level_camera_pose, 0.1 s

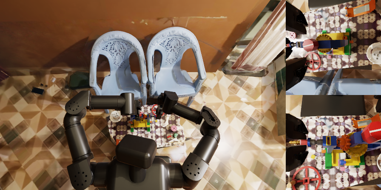R 103 1171 367, -20 95 -24, -1 24 97, 13. L -37 1086 362, 16 98 9, 2 -9 100, 56. Camera 1405, -1 90 43, 100 1 0
R526793342480595476499524597013 L491771340516598509502491600056

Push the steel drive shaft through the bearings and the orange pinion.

R525793342480595476498524597000 L491771341516598509501491600056
